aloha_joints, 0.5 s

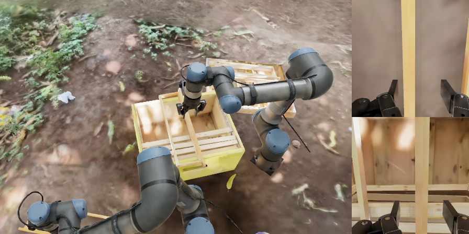R joints -37 -81 -99 -88 87 85, 377 -46 330, 8 0 -100, -54 -84 -4, 56. L joints -36 -109 -102 -57 86 19, 463 687 91, 7 -2 -100, 55 -83 5, 57. Camera -124 580 1349, 42 -44 -79, -73 -69 0
[-0.626, -1.908, -1.784, -0.989, 1.506, 0.339, 0.65, -0.642, -1.409, -1.727, -1.533, 1.511, 1.491, 0.64]

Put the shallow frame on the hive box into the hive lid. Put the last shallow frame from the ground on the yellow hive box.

[-0.612, -1.991, -1.808, -0.890, 1.504, 0.344, 0.64, -0.635, -1.401, -1.860, -1.404, 1.498, 1.491, 0.64]
